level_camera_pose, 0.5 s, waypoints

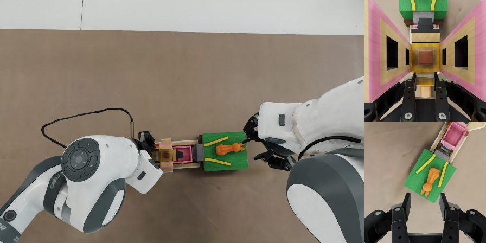R 189 587 21, -22 96 -15, -57 0 82, 47. L -66 716 1, 27 96 1, 5 0 -100, 32. Camera 864, 2 99 15, 100 -2 0
R547647255478596485443500582047 L483679250527596501505500400032

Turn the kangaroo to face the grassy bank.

R547647255478596485443500582046 L485680251526596501506500400000
